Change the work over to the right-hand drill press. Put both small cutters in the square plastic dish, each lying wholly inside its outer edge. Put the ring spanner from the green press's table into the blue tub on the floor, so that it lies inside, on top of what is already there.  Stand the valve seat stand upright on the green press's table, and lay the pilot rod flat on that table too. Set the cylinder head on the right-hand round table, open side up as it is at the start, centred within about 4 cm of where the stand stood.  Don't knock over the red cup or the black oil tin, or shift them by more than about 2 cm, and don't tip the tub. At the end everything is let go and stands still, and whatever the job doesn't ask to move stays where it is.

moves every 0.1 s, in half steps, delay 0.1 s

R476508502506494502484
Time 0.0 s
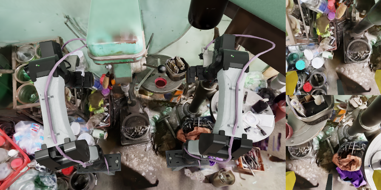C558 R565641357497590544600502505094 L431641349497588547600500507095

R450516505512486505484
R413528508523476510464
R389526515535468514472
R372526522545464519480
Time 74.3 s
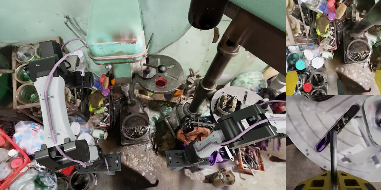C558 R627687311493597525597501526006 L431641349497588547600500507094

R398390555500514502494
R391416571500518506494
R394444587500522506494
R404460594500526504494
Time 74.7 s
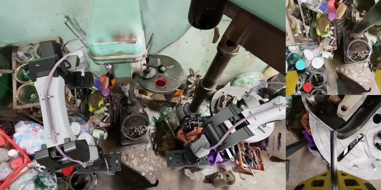C558 R611670324493597525597500526006 L431641349497588547600500507094

R411470596500530502494
R415478597500532500494
R421480599502534498494
R425480601504534496494
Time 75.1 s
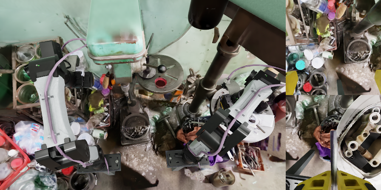C558 R595668339491597522597504523006 L431641349497588547600500507094

R427478603506534494494
R431476610509534493494
R430476614511534493494
R426476613511534493494
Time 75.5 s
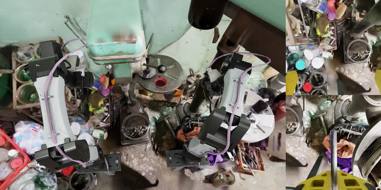C558 R577668357493598520599504516006 L431641349497588547600500507094

R423476609512534495494
R419476609512532495494
R421480601512532495494
R423482597514530495494
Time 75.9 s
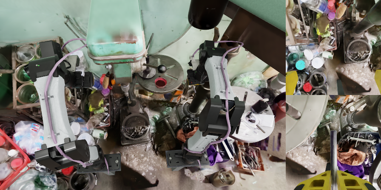C558 R560668372496598519600503508006 L431641349497588547600500507094

R434488586514528497494
R441490578514524497494
R453494571514522497494
R460498563514518497494
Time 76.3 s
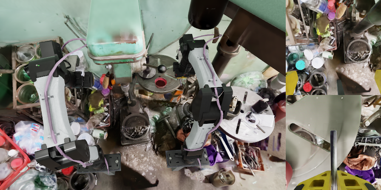C558 R547670382498598519600502501006 L431641349497588547600500507094

R472498554514516497494
R481498547514514499494
R493504540514510499494
R502514532514508499494
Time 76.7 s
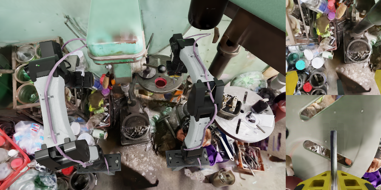C558 R542674386500598519600501496006 L431641349497588547600500507094

R506520528514506497494
R507526522512506497494
R507508522514504499494
R506496524514504499494
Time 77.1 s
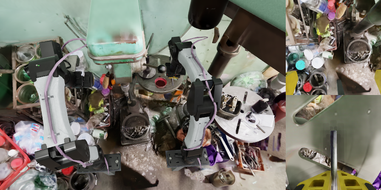C558 R542678387500598519600501495006 L431641349497588547600500507094

R507496522512502499494
R507494520512502499494
R507494518510504499494
R507494516510502499494
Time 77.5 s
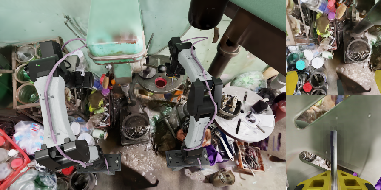C558 R542678388500598521600501495006 L431641349497588547600500507094

R507492512508502499494
R507492511506502498494
R506492506
R506492506
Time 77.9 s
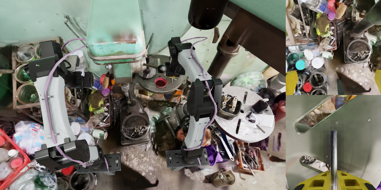C558 R542679389500597523600501494006 L431641349497588547600500507094

R504492506
R504492506
R502492502
R500494496
R498496494
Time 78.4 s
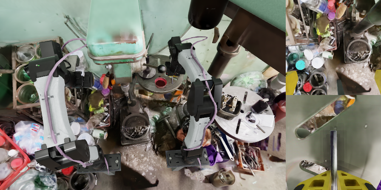C558 R542678390501597525600500494006 L431641349497588547600500507094

R498496494
R498496494
R498496494
R498496494
R498496496
R498496498
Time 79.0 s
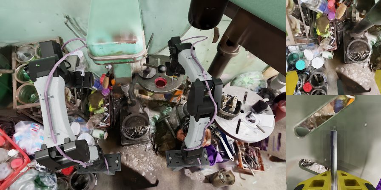C558 R543678390502597524600500494006 L431641349497588547600500507094

hold
hold
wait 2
R498498502502500500514
R500498502502500500512
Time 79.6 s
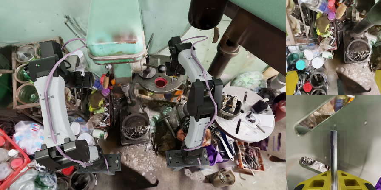C558 R542678389501597524600500494008 L431641349497588547600500507094

R500498502502500500510
hold
hold
R500504502
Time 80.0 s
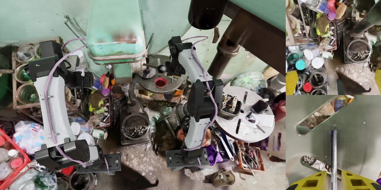C558 R542677390501597525600500494017 L431641349497588547600500507094

R500484502
R500466500
R500444494500500500515
R503436486498500500515
R506450466494500500525
R507462452492500499518
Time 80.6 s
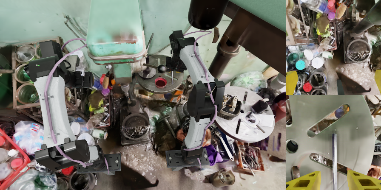C558 R542667390501596529600501494039 L431641349497588547600500507094

R507472448490500499510
R507474452492500499500
R504486466492500499500
R501496478494500500500
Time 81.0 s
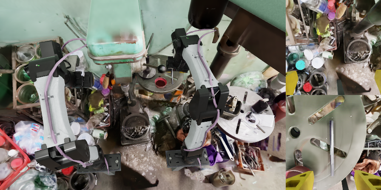C558 R543662384501596527600501494049 L431641349497588547600500507094

R501502488
R501504492
R501504492
R501504492
R501504492
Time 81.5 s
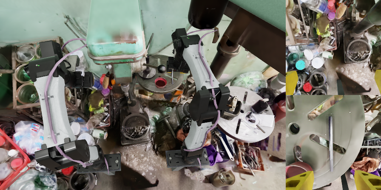C558 R543662383501597526600501494049 L431641349497588547600500507094

R500502494
R500502496
hold
hold
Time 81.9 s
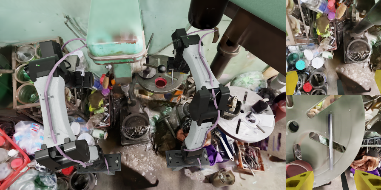C558 R543662383501597525600501494049 L431641349497588547600500507094

hold
hold
hold
hold
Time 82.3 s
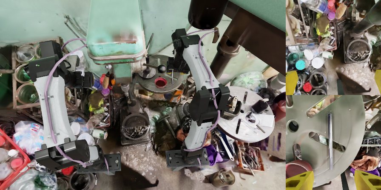C558 R543662382501597525600501494049 L431641349497588547600500507094

hold
hold
hold
hold
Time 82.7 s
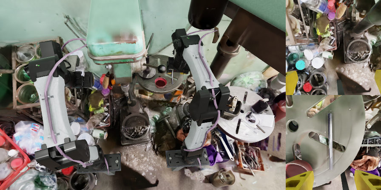C558 R543662382501597525600501494049 L431641349497588547600500507094

hold
hold
hold
hold
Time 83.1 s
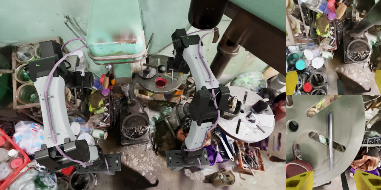C558 R543663382501597525600501494049 L431641349497588547600500507094

done
